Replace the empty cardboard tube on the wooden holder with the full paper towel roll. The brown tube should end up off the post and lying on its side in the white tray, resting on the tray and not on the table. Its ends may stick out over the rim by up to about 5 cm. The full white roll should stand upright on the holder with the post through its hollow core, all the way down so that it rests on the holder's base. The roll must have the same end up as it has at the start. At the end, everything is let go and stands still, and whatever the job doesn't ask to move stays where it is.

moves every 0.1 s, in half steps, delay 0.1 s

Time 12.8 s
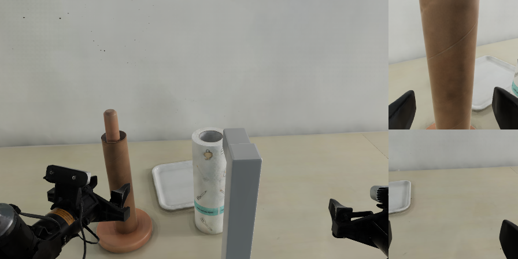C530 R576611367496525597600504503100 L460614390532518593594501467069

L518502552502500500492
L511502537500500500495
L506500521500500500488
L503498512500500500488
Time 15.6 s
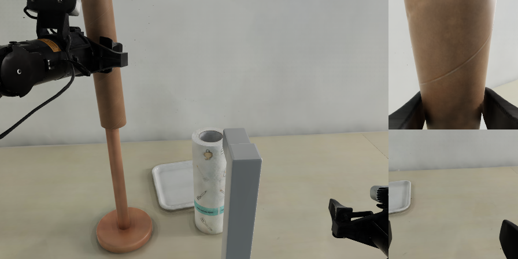C530 R576611367496525597600504503100 L462541398532517593595501468050

L496442498
L496476500
L498492500
hold
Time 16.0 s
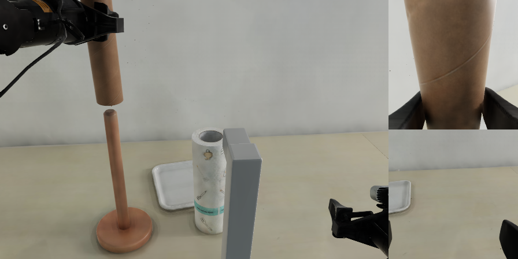C530 R576611367496525597600504503100 L462534398531518593595501468050

hold
hold
L498496500
hold
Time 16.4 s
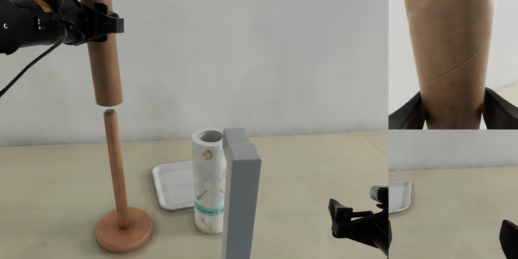C530 R576611367496525597600504503100 L461535398531518593595501468050

hold
hold
hold
L501496510499498494500
L500492520497496490500
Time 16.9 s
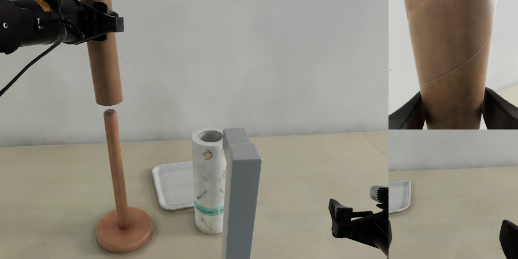C530 R576611367496525597600504503100 L461534398531518593595500469050

L506488545490492479500
L511486563484488471500
L522496576481486464500
L527506579479486462500
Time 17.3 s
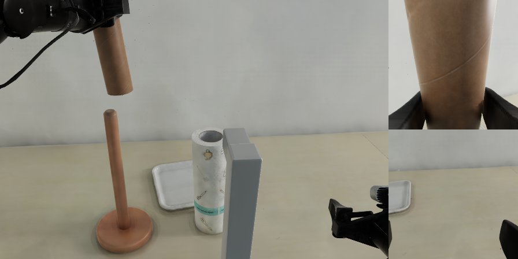C530 R576611367496525597600504503100 L462532408527520594596485476050

L525510554484492473500
L532520547482494474500
L540526550480494474500
L539524541484494475500
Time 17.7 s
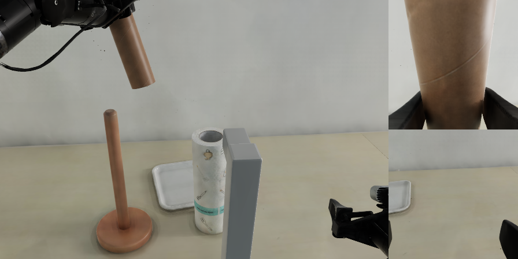C530 R576611367496525597600504503100 L467535418525526593593467484050

L541536542482494476500
L547544542480494476500
L545542538482494476500
L547550536480494476500
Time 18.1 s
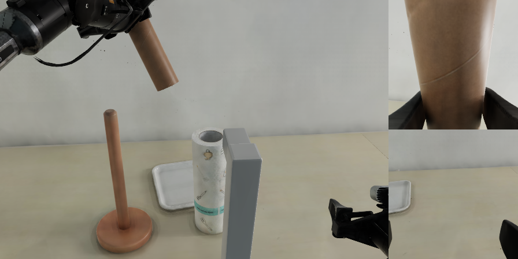C530 R576611367496525597600504503100 L474542426525533591588453493050

L547554534478494478500
L549554532480494478500
L548560528478492480500
L548564526478492480500
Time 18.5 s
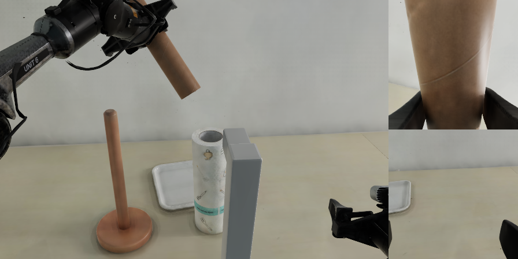C530 R576611367496525597600504503100 L481552433525541588581442504050

L548566524478492480500
L546570522478490480500
L544572520478490480500
L543572518478490480500
